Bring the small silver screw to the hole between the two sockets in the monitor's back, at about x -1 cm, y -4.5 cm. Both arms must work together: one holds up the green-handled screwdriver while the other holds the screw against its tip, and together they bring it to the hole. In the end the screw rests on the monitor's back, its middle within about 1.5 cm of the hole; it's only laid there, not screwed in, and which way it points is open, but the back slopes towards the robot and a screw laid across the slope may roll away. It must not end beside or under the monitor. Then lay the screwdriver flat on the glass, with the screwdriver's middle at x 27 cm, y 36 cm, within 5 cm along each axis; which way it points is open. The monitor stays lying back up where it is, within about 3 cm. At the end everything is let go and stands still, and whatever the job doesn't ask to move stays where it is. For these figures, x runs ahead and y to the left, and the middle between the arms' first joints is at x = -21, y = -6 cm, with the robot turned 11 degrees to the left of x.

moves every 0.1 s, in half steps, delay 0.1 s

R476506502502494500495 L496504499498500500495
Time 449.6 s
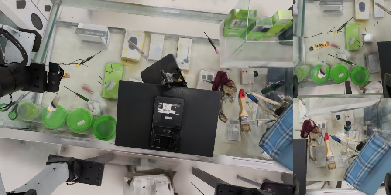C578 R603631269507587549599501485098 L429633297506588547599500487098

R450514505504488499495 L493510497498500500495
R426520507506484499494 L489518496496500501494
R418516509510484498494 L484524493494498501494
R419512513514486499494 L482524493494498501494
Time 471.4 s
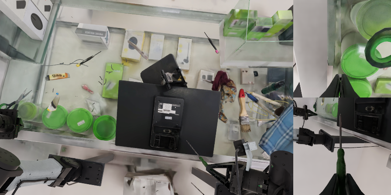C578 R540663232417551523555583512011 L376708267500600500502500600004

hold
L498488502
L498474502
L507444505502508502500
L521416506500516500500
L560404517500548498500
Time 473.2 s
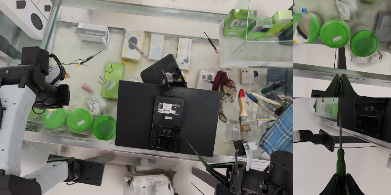C578 R540663232417551523555583512011 L429678283501600497600499501004

L604464493496608503500
L603472485494608503500
L601478475495608505500
L597482466495610507500
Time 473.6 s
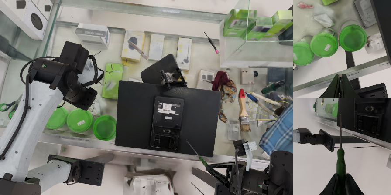C578 R540663232417551523555583512011 L449673284500600497585499447004

L597482462497610507500
L595482464497610507500
L593484465499608506500
L594484469499610506500
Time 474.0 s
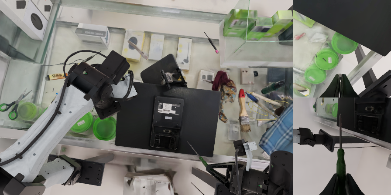C578 R540663232417551523555583511011 L467672279497600498542499409004

L594484469501610508500
L596482468501610508500
L594482469501612508500
L594484469501612508500
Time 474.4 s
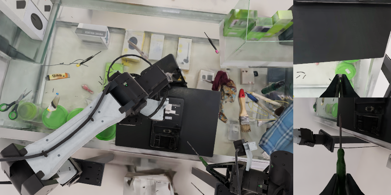C578 R540663232417551523555583511011 L486671274495600501487501401004

L592486469501612508500
R498500502 L591494463501612508500
R495502507 L590498459501614508500
R488508514500498500490 L582502459501608508500
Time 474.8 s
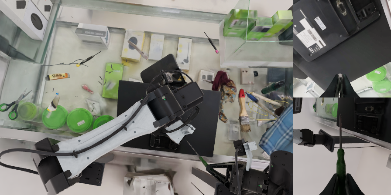C578 R540663232418552523555583511011 L505670269496600506436502423004

R484512523500496500490 L576502462503600508500
R480520526 L556514471503582506500
R481528528498496500490 L541528478503566506500
R486532521 L519532490501542504500
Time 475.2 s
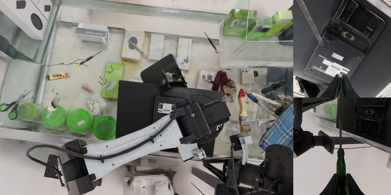C578 R538664236417552521555583510011 L518673263498600508408501461004

R490532514 L508532497501526504500
R495526505 L498522498501514504500
R496520501 L495512497501510504500
R498514498 L493506497501506504500
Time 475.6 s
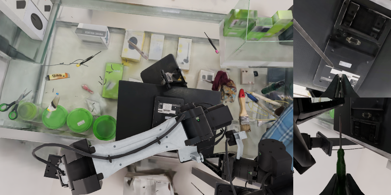C578 R537668238417552521555583510011 L521677263499600509404501472004

R497512496 L491504496501506504500
R499512494 L489504494501504504500
R499512494 L489504494501504504500
R499512492 L491502494
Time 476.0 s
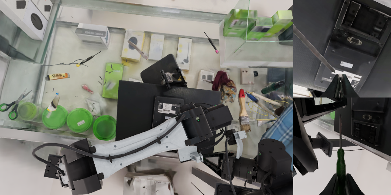C578 R537668239417552522555583511011 L521678263498600510404501474004

R499510494 L495496497
R499504496 L498494498
L498492500
L498492500
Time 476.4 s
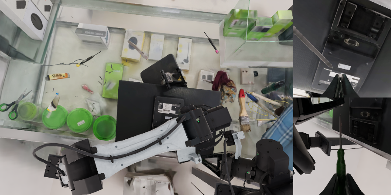C578 R536669238417552520555583510011 L520678262497599510403500475004

L498492500
L498492498
L498492498
L498492500
L500494500
hold
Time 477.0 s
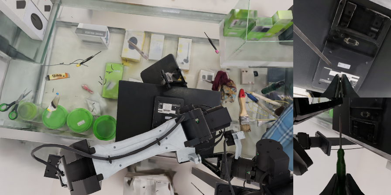C578 R536669238417552520555583510011 L520678262498599510403500475004

hold
hold
R492510503 L500508498
R487516508 L500512498
R485516509 L500514498
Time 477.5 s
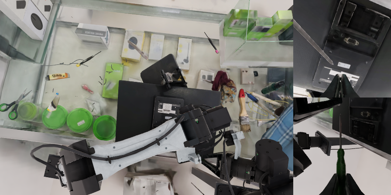C578 R536670238417552520555583511011 L519678262497599510403500475004

R489512516 L504516499
R493512518 L506516499
R497512519 L508516499
R499512514 L508516499
